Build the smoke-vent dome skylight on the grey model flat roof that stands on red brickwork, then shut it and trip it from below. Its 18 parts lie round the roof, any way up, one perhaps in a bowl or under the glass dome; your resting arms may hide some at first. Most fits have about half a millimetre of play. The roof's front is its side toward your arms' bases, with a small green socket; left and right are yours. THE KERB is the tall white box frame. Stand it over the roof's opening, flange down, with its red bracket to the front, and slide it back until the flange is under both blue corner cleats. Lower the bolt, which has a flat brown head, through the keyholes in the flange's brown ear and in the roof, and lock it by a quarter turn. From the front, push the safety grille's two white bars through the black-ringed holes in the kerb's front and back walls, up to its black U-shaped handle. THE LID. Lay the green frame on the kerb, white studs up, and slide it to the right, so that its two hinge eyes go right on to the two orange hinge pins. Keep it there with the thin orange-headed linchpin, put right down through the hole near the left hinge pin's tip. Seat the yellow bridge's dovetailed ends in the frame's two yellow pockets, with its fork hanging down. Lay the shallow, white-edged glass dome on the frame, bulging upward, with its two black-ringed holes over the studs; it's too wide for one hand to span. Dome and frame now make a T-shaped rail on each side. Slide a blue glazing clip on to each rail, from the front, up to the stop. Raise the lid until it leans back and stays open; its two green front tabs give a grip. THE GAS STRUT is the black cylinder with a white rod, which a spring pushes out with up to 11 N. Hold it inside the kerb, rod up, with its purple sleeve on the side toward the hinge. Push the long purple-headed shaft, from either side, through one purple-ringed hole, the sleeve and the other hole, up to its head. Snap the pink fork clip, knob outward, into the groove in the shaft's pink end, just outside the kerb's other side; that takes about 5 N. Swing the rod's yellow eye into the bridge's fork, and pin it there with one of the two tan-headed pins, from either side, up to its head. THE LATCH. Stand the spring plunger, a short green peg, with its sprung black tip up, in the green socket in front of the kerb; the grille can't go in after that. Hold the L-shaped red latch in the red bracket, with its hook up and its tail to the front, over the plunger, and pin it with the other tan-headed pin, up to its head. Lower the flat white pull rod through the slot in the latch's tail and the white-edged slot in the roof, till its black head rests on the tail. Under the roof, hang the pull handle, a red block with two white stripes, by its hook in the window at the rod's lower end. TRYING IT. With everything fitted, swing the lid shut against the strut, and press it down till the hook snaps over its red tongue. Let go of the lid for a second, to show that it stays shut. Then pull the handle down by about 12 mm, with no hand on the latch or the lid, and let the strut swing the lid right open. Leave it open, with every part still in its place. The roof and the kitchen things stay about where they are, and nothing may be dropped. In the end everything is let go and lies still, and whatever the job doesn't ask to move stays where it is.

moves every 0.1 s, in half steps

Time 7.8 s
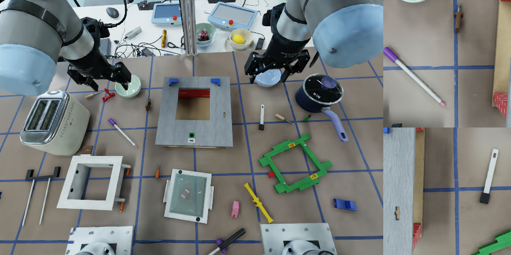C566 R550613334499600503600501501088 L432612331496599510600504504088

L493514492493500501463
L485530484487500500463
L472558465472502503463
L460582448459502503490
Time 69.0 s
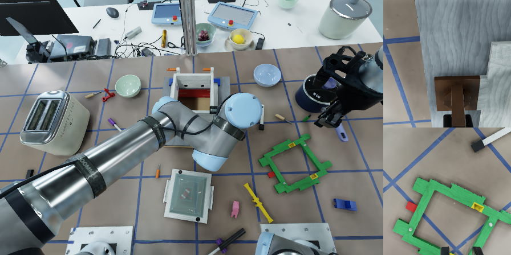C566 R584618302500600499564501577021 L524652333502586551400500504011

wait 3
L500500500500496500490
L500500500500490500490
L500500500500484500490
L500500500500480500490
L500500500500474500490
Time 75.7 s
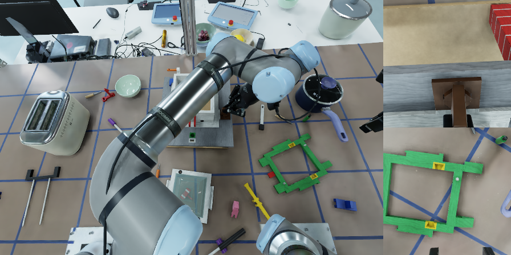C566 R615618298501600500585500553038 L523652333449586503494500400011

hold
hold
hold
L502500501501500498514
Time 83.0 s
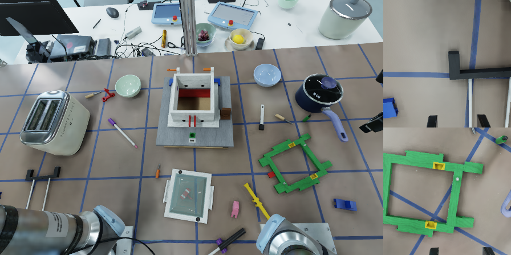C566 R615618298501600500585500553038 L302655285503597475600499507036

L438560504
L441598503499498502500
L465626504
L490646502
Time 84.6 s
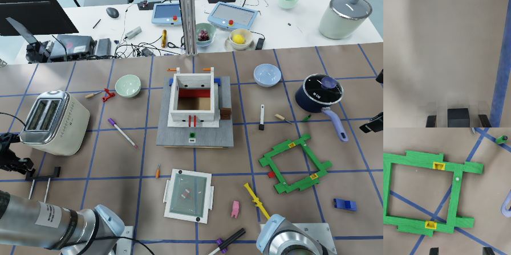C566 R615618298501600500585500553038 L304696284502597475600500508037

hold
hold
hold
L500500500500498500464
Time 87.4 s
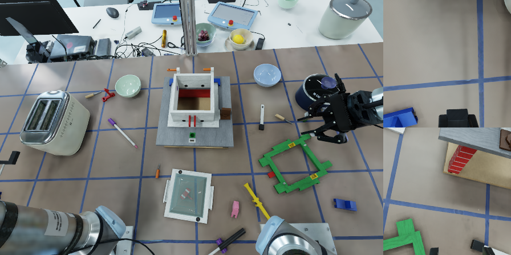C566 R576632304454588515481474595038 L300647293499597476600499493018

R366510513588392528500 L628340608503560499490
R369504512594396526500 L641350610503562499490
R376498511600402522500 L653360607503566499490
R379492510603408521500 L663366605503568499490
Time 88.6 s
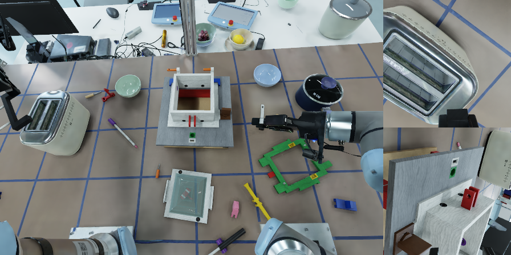C566 R542629308418548531445419481038 L362604327484598486559498419018

R480494500528488502500 L720424530503580499490
R487496499517492501500 L722430520503580499490
R494498499511496501500 L726438508503582499490
R496500498 L728444498503584499490
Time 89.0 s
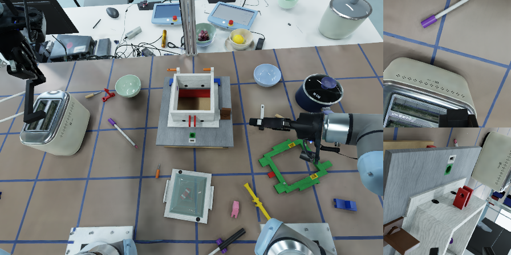C566 R540628308417545533446421471038 L388595331481598493529499404018

L729452483503584499490
L729460472503584499490
L729468459502586501490
L728476447502586501490
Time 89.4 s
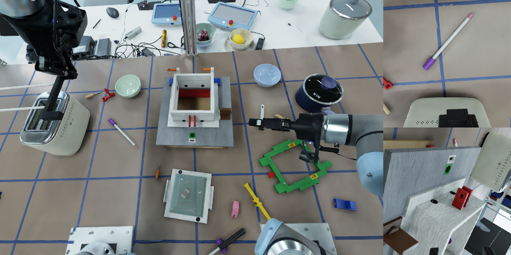C566 R540628308416544533447421470038 L416590328480598501494500400018

L723488434502586501490
L719496423504586502490
L714506410504588502490
L710512399504588502490
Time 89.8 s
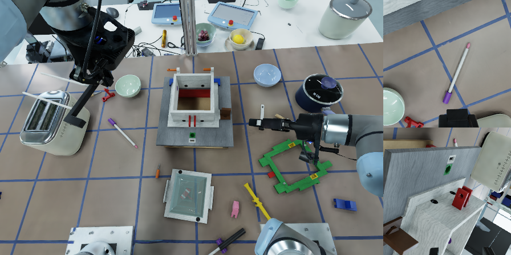C566 R540628308416544533447421470038 L443590320482598509459500409018

L701522386504588502490
L694530376504588502490
L686542366504588502490
L677550357504586502490
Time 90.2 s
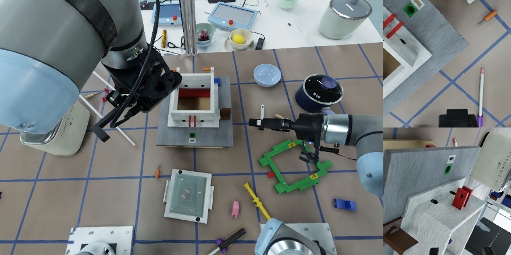C566 R540628308416544533447421470038 L467593306486598516429501430018

L667564350504586502490
L657572343504584502490
L644586338504584502490
L634598335505582503490
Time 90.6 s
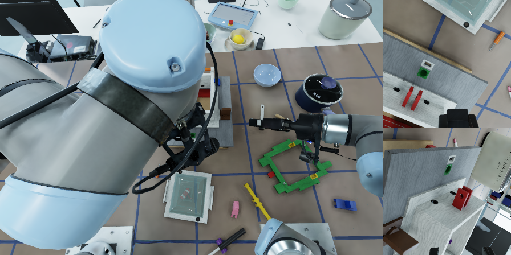C566 R540628308416544533447421470038 L487602288492597521409501459018

L619616339505578503490
L606634342505574503490
L586656368505564503490
L568676391504554502490
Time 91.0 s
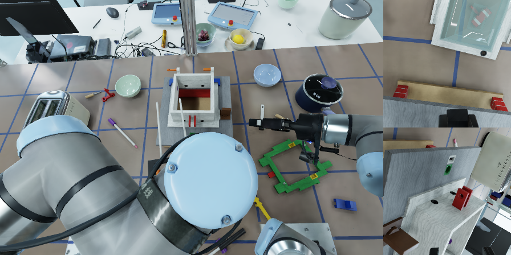C566 R540628308416544533447421470038 L500617269498597525401501488018

L546682429504540502490
L530682459502528501490
L515668487502518501490
L506652505500510500490
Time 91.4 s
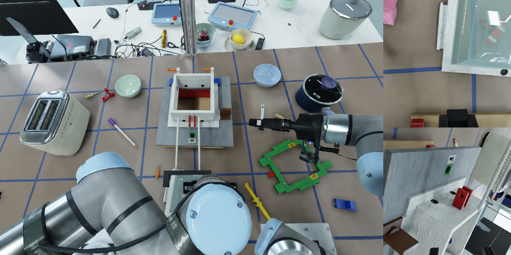C566 R540628308416544533447421470038 L505638263501597526400500502018

L502626519
L500608529
L499584530
L499566530
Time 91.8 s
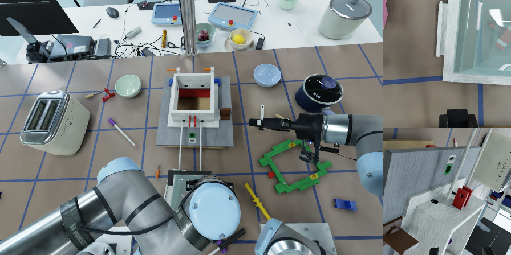C566 R540628308416544533447421470038 L505652266501597526400501504018

L498544523
L498526514
L498514508
L498508504
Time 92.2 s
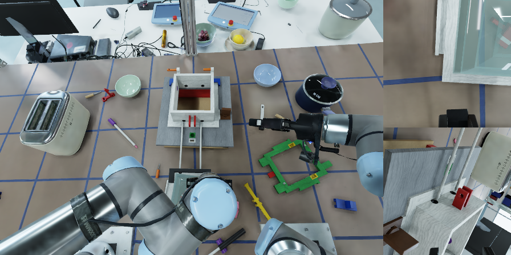C566 R540628308416544533447421470038 L505656268502597526400501504018

L499504502
L499504502
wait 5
L500500500
L500502500503502499490
L502504501
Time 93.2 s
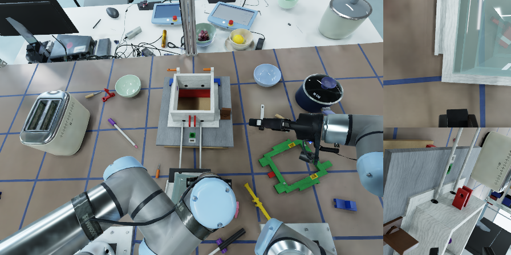C566 R540628308416544533447421470038 L505657268502597526400501504018

L502506501504502500490
L501504503
L500502504
L500502504
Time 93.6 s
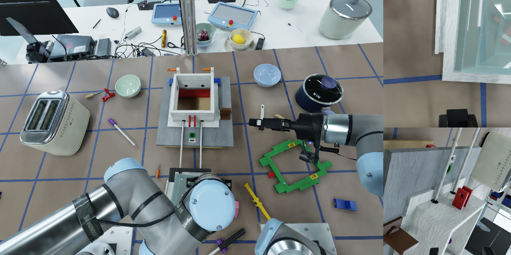C566 R540628308416544533447421470038 L505657269502596527400501505018

L501500507
L501500507
L500500509
L500500509
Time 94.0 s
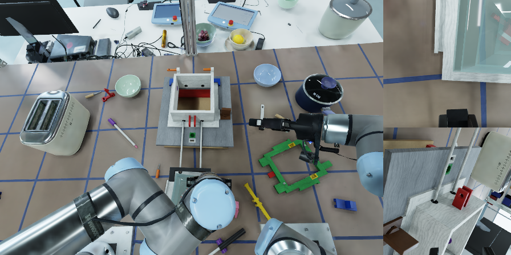C566 R540628308416544533447421470038 L505657269502596527400501505018

L501498512
L501498512
L501498512
L500498509
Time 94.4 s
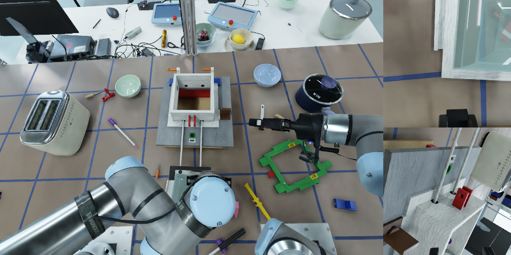C566 R540628308416544533447421470038 L505657270502596527400500505018

L502498505
L500498504
L501498503
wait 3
L501498516
L501500531
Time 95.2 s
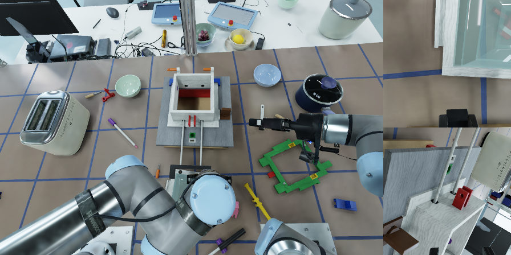C566 R540628308416544533447421470038 L506657271502596528400501505018

L502500547
L503500559
L505500566
L505500571
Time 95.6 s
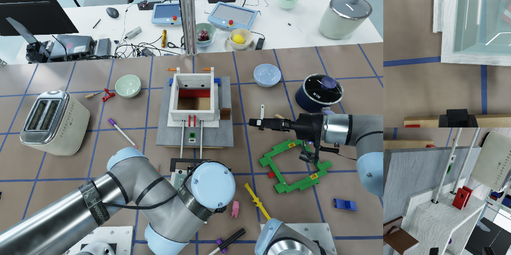C566 R540628308416544533447421470038 L506657278502596528400500505018

L506500573
L506500573
L506500573
L505500575
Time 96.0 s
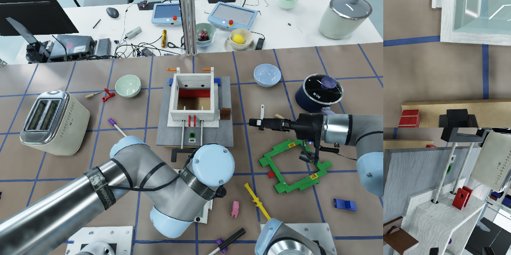C566 R540628308416544533447421470038 L506657287502596528400500505018

L503500574
L503500574
L501502573
L501502573
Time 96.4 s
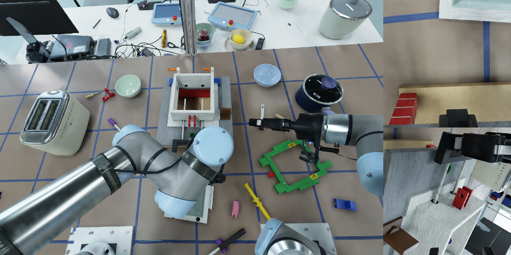C566 R540628308416544533447421470038 L507657296502596528400500505018

L503502574
L503502574
L502500567
L503500561
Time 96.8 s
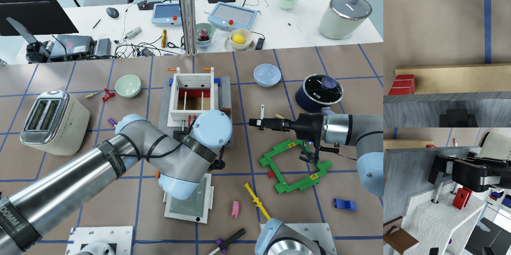C566 R540628308416544533447421470038 L507657305502596528400501505018

L500502542
L501502527
L500502513
L499502506
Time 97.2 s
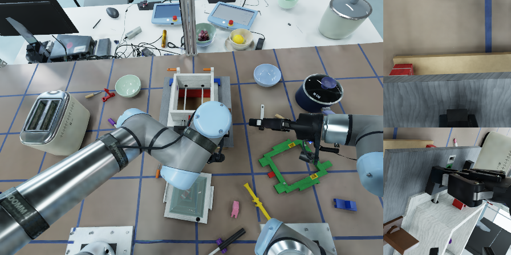C566 R540628308416544533447421470038 L507657309502596528400501505018

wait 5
L501500503
L500500509503500499490
L500500509
L500500509
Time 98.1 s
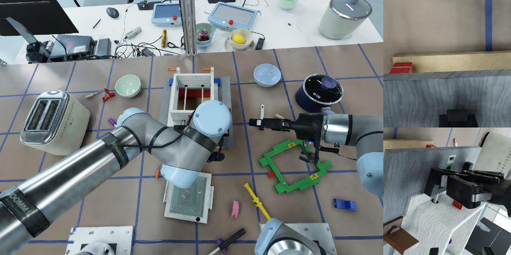C566 R540628308416544533447421470038 L507657310502596528400501505018

L501498507
hold
hold
hold
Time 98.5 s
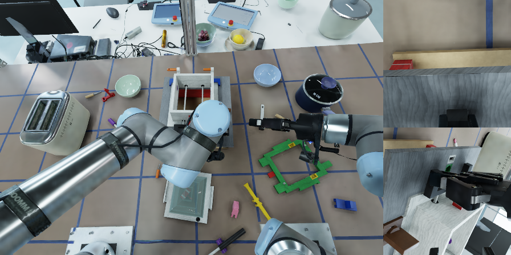C566 R540628308416544533447421470038 L507657311502596529400501505018

hold
L500500500
L501500503
L500500504
L501500507
L501500507
L501500507
L501500507
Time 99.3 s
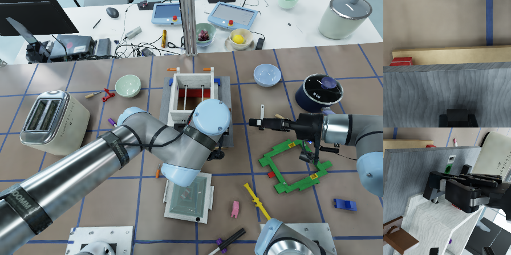C566 R540628308416544533447421470038 L507657312502596529400501505018

L501500507
L501500507
L500500509
L500500509
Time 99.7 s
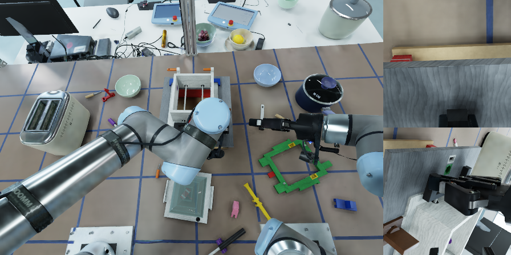C566 R540628308416544533447421470038 L507657313502596529400501505018

L501500507
L501500507
L501500507
L501500507
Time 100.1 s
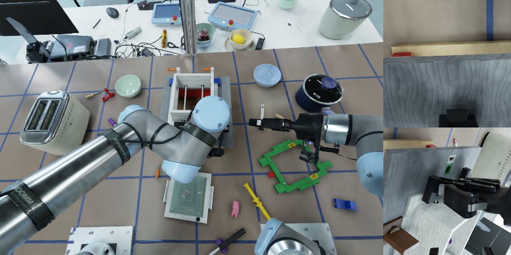C566 R540628308416544533447421470038 L507657313502596529400501505018

L501500507
L501500507
L501500507
L501500507
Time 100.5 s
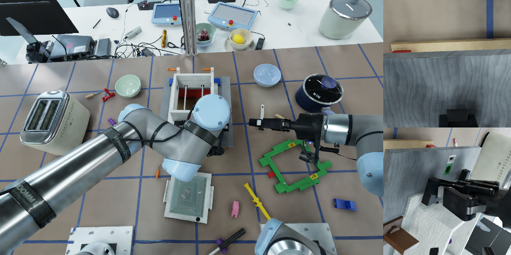C566 R540628308416544533447421470038 L507657315502596529400501505018

L501500507
L501500507
L501500507
L501500507
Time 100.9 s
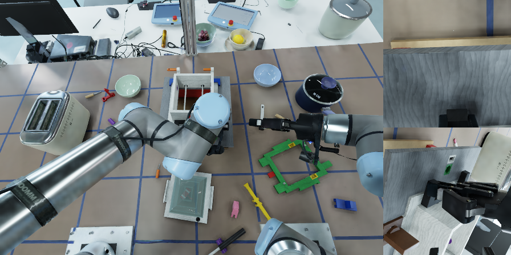C566 R540628308416544533447421470038 L507657315502596529400501505018

L501500507
L501500507
L500500500
hold
L499500497
L500500496
L499498493
L499498493
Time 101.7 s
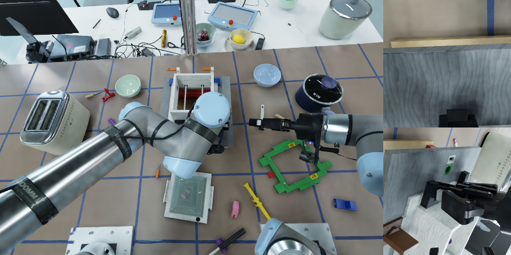C566 R540628308416544533447421470038 L508657316502596529400501505018

R501504498490504502500 L499498493500500500514
R503508499479508501500 L501498494500500500510
R506516496461516504500 L500498496500500500510
R510524493445522505500 L502498496500500500510
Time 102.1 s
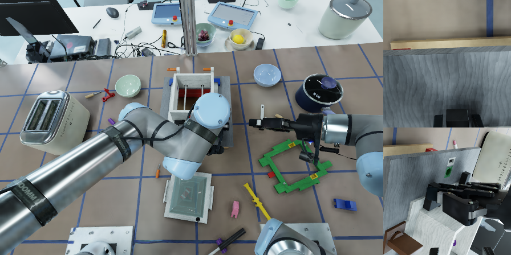C566 R540629307417546532446418478038 L507657315502596529400501505027

R517532492424534507500 L502482492
R522540490409542506500 L501464487
R527544488395554507500 L499440479
R532548488389562506500 L498418477
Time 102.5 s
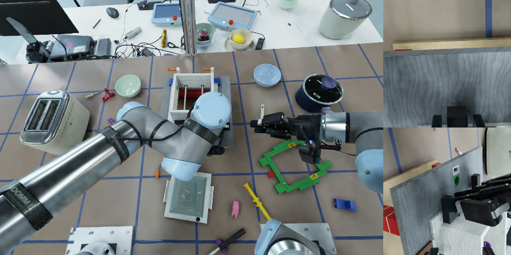C566 R542634306420554527449416517038 L507654314502596529400501505028

R536550488386570502500 L473406487498494499500
R540550490385574501500 L449402501496490500500
R544548492388580499500 L407400519494482499500
R547548493389584497500 L374398534491474500500
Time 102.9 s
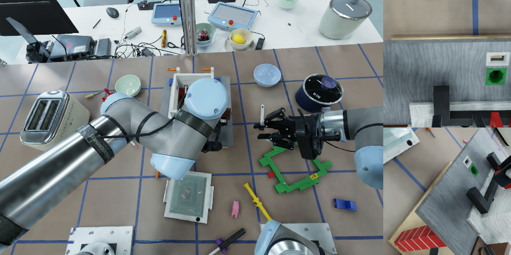C566 R546639305426564522460433562038 L504644313501596528400501502028

R551546495392588494500 L339400542489468499500
R553544496396592491500 L314404544489462499500
R554542497401598489500 L295410537487458499500
R556540498404600488500 L285414530486456498500
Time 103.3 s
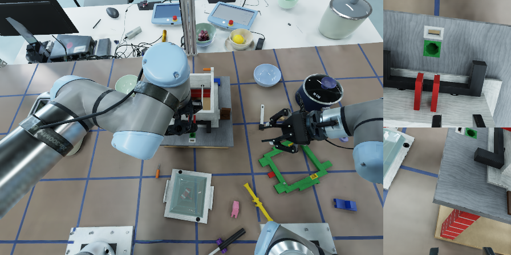C566 R553646303436576515493475596038 L481631319497597523401500486028

R560538499409604486500 L277420515486454498500
R562536500412608485500 L273426505484452497500
R565532504417612484500 L272434487485450495500
R565530504421614481500 L272438473485448495500
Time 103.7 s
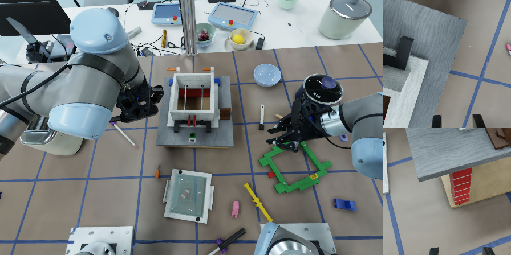C566 R559650303446583511530507595038 L457623320495598517405500469028

R568528505426618479500 L274448454485446493500
R567526507430620479500 L276456440485444491500
R569524508436622477500 L289468426485444491500
R571520509440624477500 L304478418485446489500
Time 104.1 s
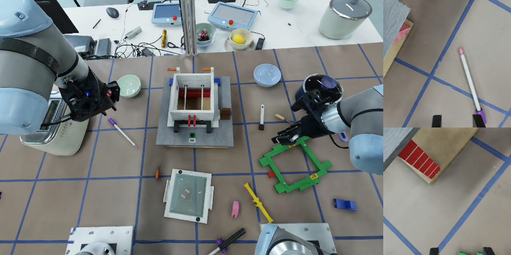C566 R568654304460591507576529558038 L427616314495599509416500446028

R573518510447626476500 L328488414487448490500
R574516512450628475500 L351496413489452490500
R574512512457630473500 L379504419491458491500
R575510515460632473500 L399508424491464491500
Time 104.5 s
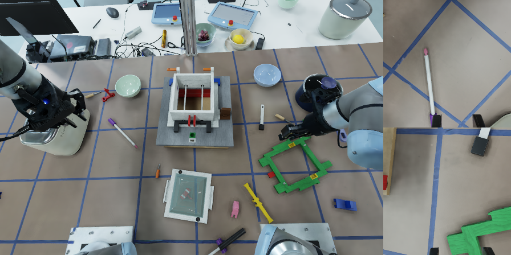C566 R577656305473596504596527504038 L407615304497600503428500430028

R575506515467632471500 L425514439493472492500
R575504515471632471500 L443520451494478495500
R570502515478626472500 L464516468497486496500
R568500516483620475500 L481512480499492497500
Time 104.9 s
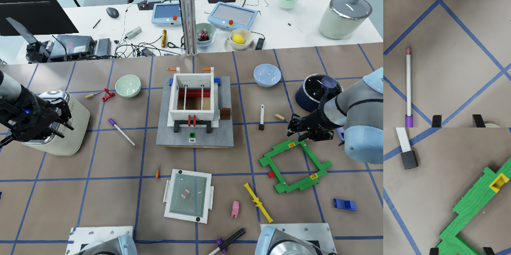C566 R585657306486599502586513450038 L400617298499600500436500423028

R559498514489608477500 L490508489
R555496515492596479500 L496504494
R547494513496582480500
R539494511497570483500
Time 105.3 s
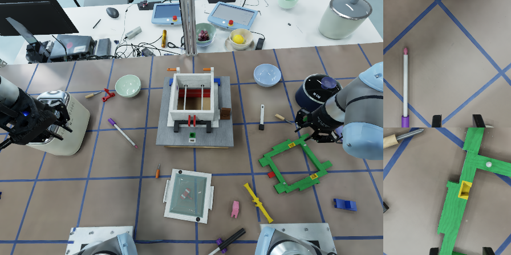C566 R592657307497600502559503419038 L399618297500600500437500423028

R531494510500556487500
R524496509501544489500
R517496506501530494500
R511498505500518496500
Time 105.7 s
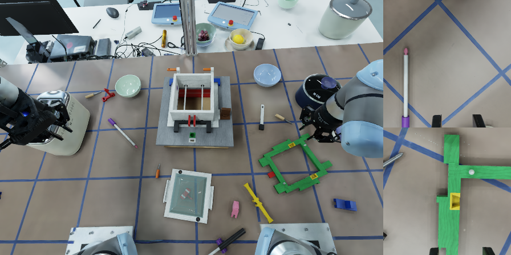C566 R595656308502600501542501409038 L399618297500600500437500423028

R505498503501510498500
R503498504
hold
hold
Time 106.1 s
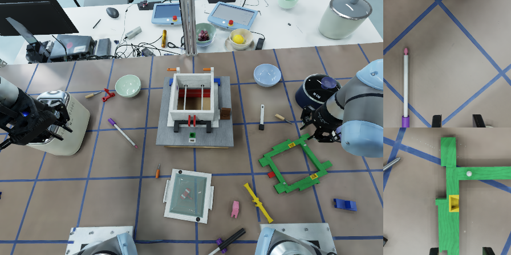C566 R596656308502600501539500408038 L399618297500600500437500423028

hold
R505514504
R509528504
R518558508
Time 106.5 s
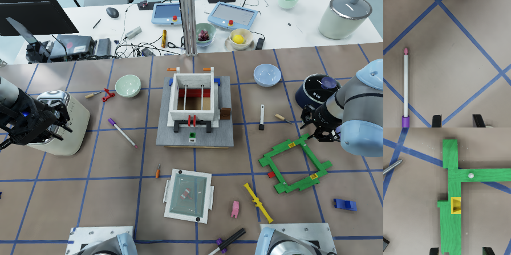C566 R596657309503600502539501408038 L399618297500600501437500423028

R524584509
R532610513
R537630515
R537634515
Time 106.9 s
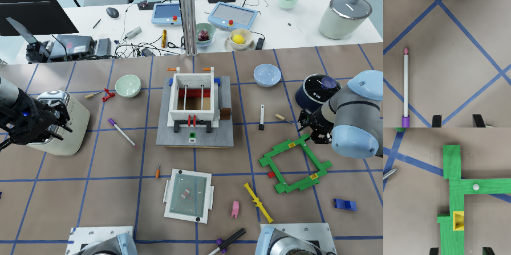C566 R600669311503600502539501408038 L399618297500600500437500423028

R536636512
R532624508
R526612506
R519600502
